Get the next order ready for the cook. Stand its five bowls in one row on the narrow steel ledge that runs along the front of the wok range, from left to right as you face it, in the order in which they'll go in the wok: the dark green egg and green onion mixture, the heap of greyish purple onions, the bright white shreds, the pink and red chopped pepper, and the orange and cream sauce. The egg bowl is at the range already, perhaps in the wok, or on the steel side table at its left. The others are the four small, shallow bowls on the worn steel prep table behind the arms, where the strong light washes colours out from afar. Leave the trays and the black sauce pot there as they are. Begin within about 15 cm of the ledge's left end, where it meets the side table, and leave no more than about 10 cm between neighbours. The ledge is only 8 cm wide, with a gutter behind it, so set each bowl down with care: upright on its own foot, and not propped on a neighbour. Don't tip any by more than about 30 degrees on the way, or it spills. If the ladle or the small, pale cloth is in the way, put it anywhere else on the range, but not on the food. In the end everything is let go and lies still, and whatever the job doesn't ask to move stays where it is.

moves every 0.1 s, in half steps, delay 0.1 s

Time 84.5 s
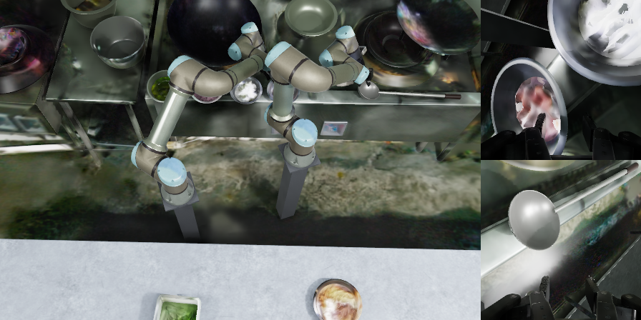C562 R649934581547584474571446455045 L537962613539586469444550566045

L468422528502500498540
L484462514502500498529
L500496502500500500515
L500496502
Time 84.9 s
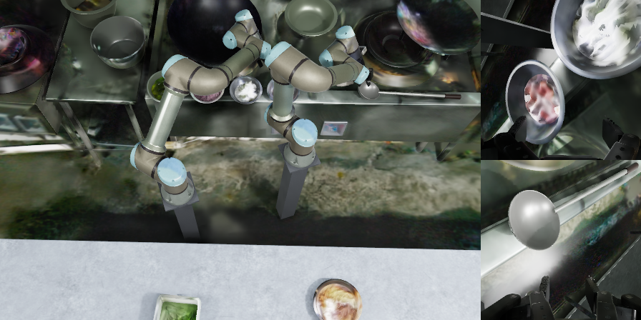C562 R649934581547584474571446455045 L532950618540586469444550566086

hold
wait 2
R505500497
R518500488500504500500
R538500473500510500500
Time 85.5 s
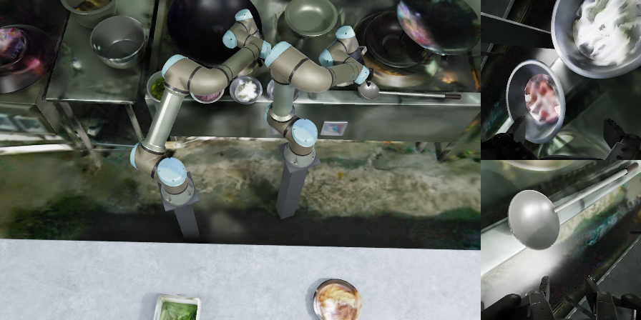C562 R649934580547584474571446455045 L532949618540586469444550566087

R559502456500518500500
R580500439500522500500
R594500421500528500500
R605498400500532502500
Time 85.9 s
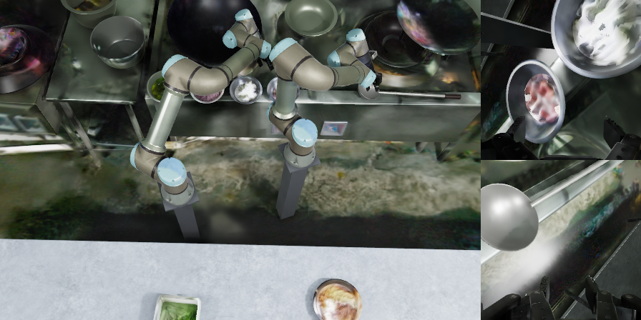C562 R660934572544584468566446447045 L532949618540586469444550566087

R613500377500538502500
R618502353500542502500
R617504329500546500500
R611502304502548500500
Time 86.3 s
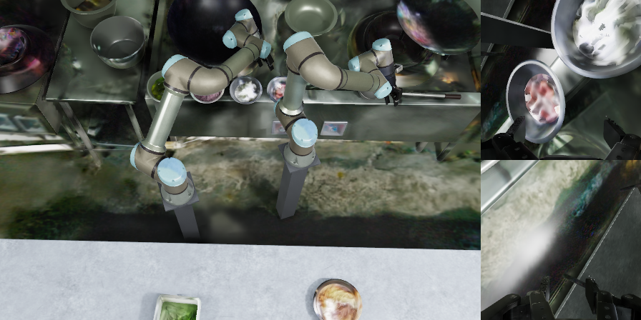C562 R680934548534585459552447433045 L532949618540586469444550566087

R598504280502550500500
R583506257502552502500
R564508240500554502500
R540508223502554502500
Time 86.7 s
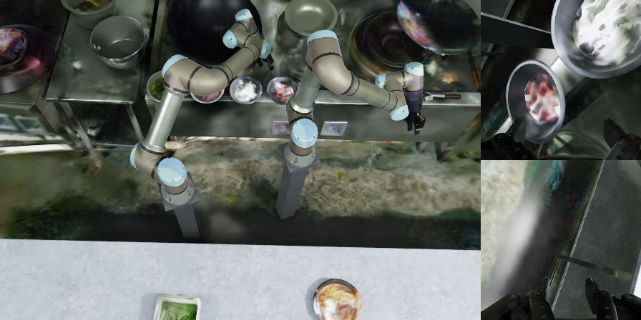C562 R698935508519585451528447420045 L532949618540586469444550566087

R511510213502554500500
R482510206502556500500
R453512206502556500500
R424514210502554500500
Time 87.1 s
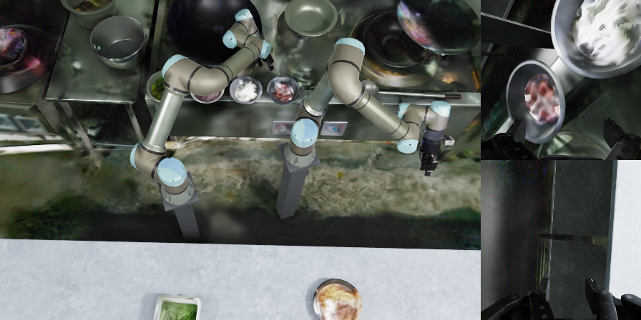C562 R699937456500586448499448414045 L532949618540586469444550566087

R397516220502552500500
R372516237500552500500
R353514255502550500500
R340514279502546500500
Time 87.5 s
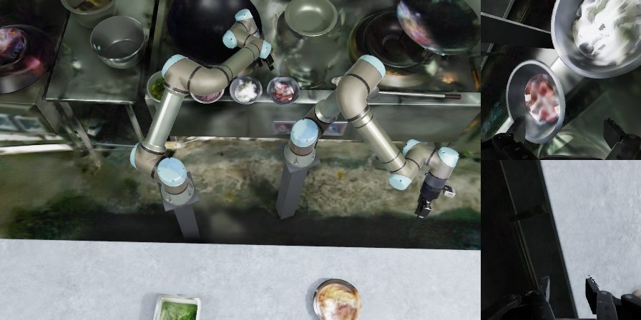C562 R679940406483586452471449419045 L532949618540586469444550566087

R332514302502544500500
R328516330500540500500
R335514353500536500500
R345512381500532500500
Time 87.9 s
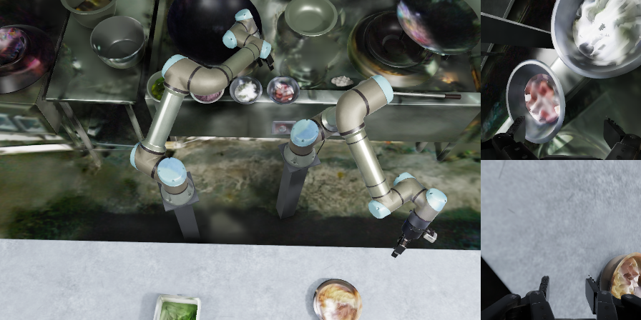C562 R653942374472586458452450428045 L532949618540586469444550566087

R364510404500528500500
R385510429502522500500
R414508449500516500500
R450504471500508500500
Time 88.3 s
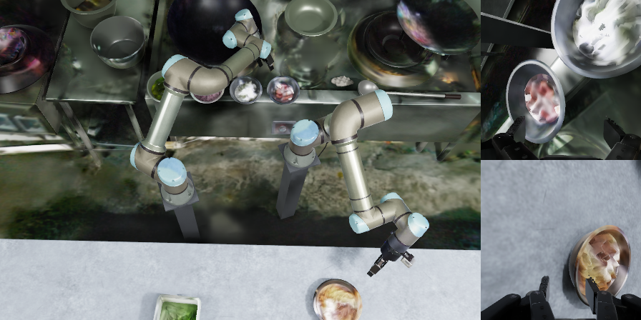C562 R625944354464586465439450439045 L532949618540586469444550566087

R480502487
R495500495
hold
hold
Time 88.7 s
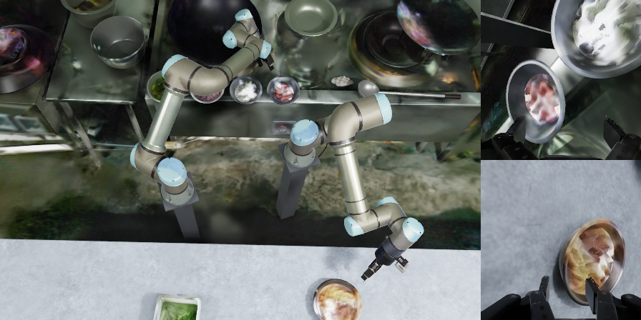C562 R621944352463586465438450440045 L532949618540586469444550566087

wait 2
R488530486
R457592462
R427648445
R428640455
R460576480
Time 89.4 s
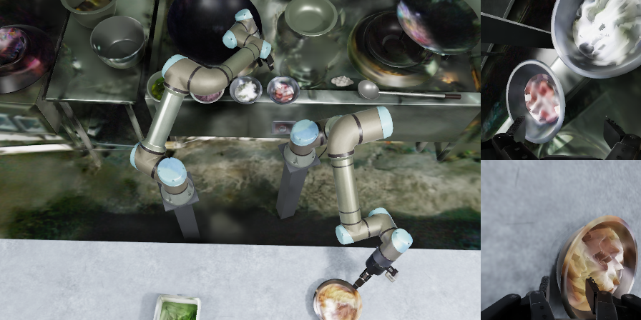C562 R614957346464586465438449440045 L532949618540586469444550566087

R488522496
hold
hold
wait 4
R500500500500500500460
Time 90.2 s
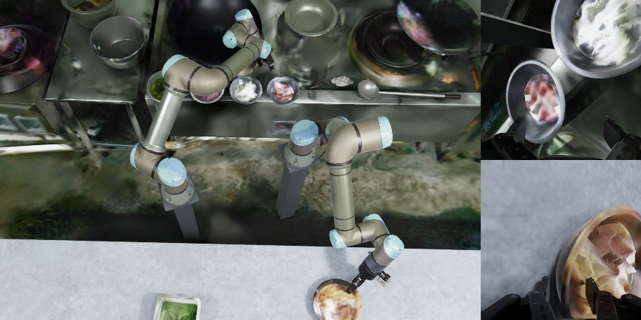C562 R609967343463586465438450440045 L532949618540586469444550566087

R500500500500500500460
R500500500500500500460
R500500500500500500472
R500498500500502500487
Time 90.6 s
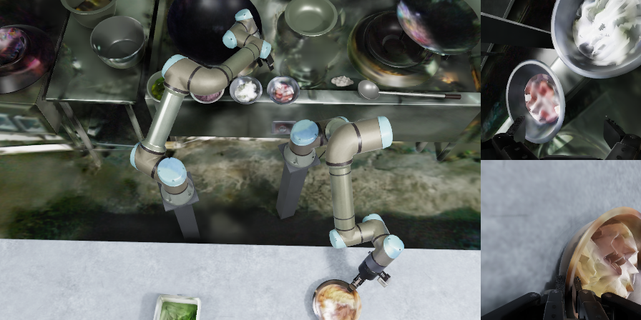C562 R609967343464587465438450440013 L532949618540586469444550566087

R500498500500502500487
R500498500500500500487
hold
R500478498
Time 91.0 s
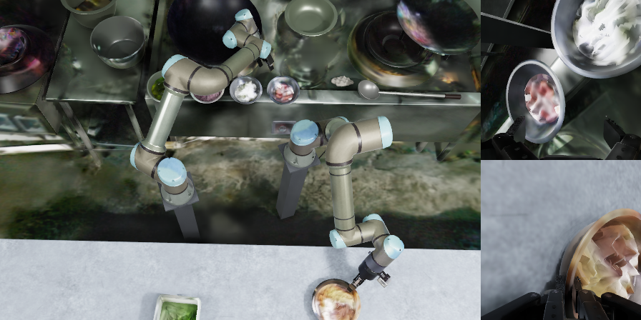C562 R609967343463587466437450440013 L532949618540586469444550566087

R500458500
R500412498
R500382498
R501358496
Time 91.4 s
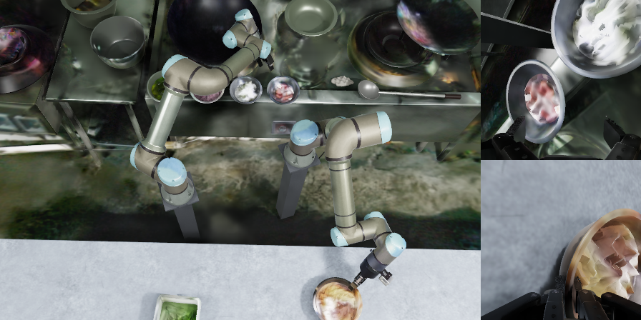C562 R609958343463587466438450440013 L532949618540586469444550566087

R500362498
R500410498
R500460500
hold
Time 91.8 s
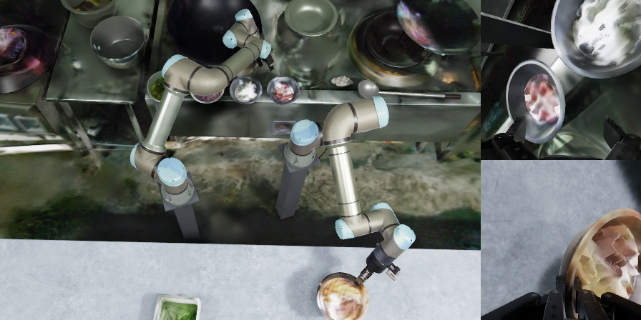C562 R609938343464587466438450440013 L532949618540586469444550566087

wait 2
R509500505
R537498522500498498490
R578496548501494496490
R620492580503490496490
R652492613503486496490
